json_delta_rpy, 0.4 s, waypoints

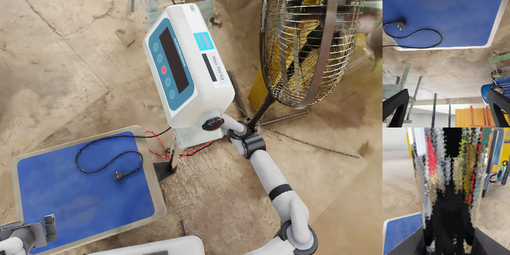R 501 -173 600, 24 97 2, 97 -24 0, 33. L 279 253 507, 56 -2 -83, -3 100 -5, 89. Camera 111 -87 1440, 38 -14 -91, -17 -98 8

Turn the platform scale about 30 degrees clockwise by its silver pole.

{"right": {"position": {"x": -5.5, "y": -34.4, "z": -7.6}, "rotation": {"roll": -1.2, "pitch": 0.3, "yaw": -5.5}, "grip": 0.00}}
